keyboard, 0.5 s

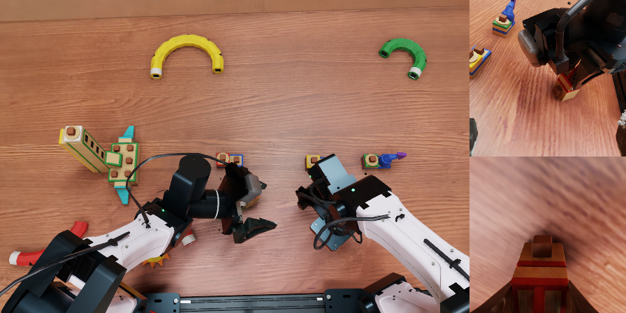R 195 860 139, 1 100 -4, 76 2 65, 31. L 51 792 179, 93 35 5, 16 -31 -94, 92. Camera 908, -1 94 34, 100 1 0

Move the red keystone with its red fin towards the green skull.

R> x31
